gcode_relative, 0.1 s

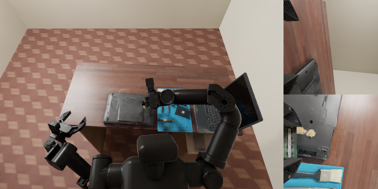R 469 -1 75, 40 5 -92, 14 -99 1, 66. L 378 438 122, 90 -36 -25, -38 -93 -1, 103. Camera -91 44 1098, 52 0 -85, -1 -100 -1

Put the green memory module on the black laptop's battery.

T1 G91 G1 X9.6 Y9.5 Z-0.5 A0.2 B0.2 C-1.2 S26.3
